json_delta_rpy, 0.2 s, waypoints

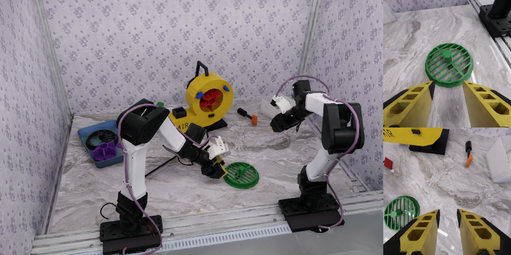R 302 -285 148, 54 28 -79, 45 -89 -1, 28. L 199 -48 53, 0 -80 -60, -100 4 -6, 47. Camera -735 226 941, 80 -13 -58, -16 -99 0

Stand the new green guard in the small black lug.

{"right": {"position": {"x": 0.0, "y": 0.0, "z": -0.3}, "rotation": {"roll": 0.0, "pitch": 0.1, "yaw": 0.0}, "grip": 0.31}, "left": {"position": {"x": 8.0, "y": -15.0, "z": 24.3}, "rotation": {"roll": -4.0, "pitch": -3.3, "yaw": -0.4}}}
